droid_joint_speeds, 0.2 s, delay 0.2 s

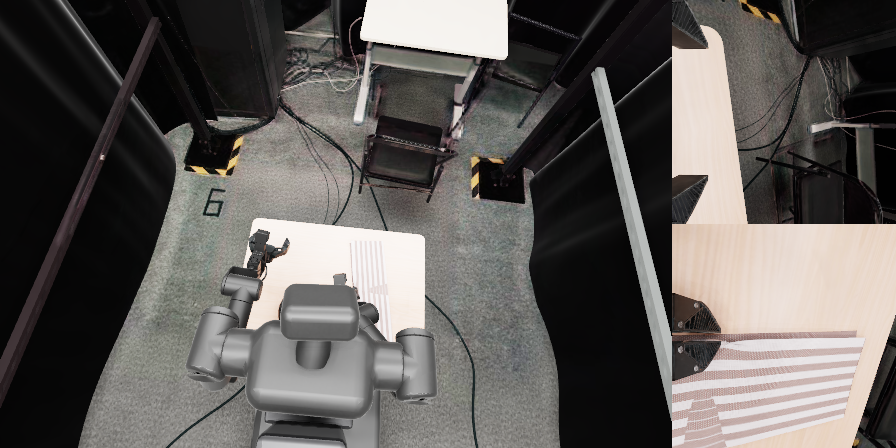R joints 5 -11 40 -87 -30 36 -47, 320 -105 28, 54 -16 -82, 11 -96 26, 9. L joints 10 11 -3 -100 5 31 -5, 485 240 157, 81 -11 -58, -15 -99 -2, 108. Camera -38 -38 1548, 39 2 -92, 10 -99 2

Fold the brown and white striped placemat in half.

[0.00, 0.00, 0.00, 0.00, -0.01, 0.00, 0.00, 1.00, 0.00, 0.00, 0.00, 0.00, 0.00, 0.00, 0.00, 0.00]
